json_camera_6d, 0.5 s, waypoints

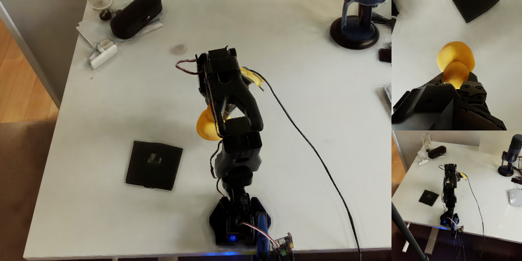R 43 -39 721, 8 52 85, -66 -61 44, 30. Camera 659, -8 -56 -83
{"arm": {"position": [0.043, -0.039, 0.721], "rotation": [-0.743, 0.599, -0.299, -0.665, -0.606, 0.437], "gripper": 0.030}}

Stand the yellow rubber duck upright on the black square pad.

{"arm": {"position": [-0.049, 0.002, 0.712], "rotation": [-0.521, 0.735, -0.434, -0.849, -0.394, 0.353], "gripper": 0.000}}
